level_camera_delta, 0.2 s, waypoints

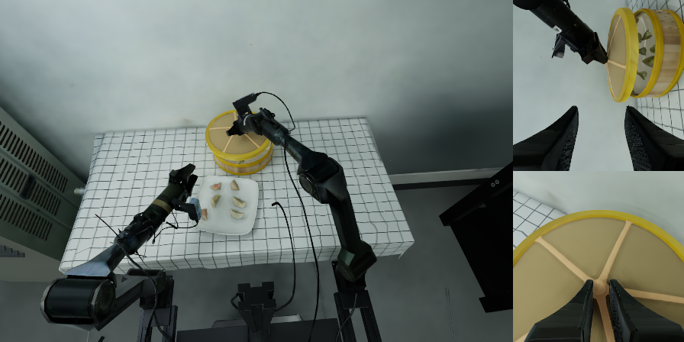R -80 746 695, -39 72 58, 83 1 55, 15. L -213 698 455, 44 13 89, -5 99 -12, 41. Camera 916, -1 83 55, 100 2 0

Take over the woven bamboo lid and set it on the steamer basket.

R504508507503499499485 L500500500500500500501
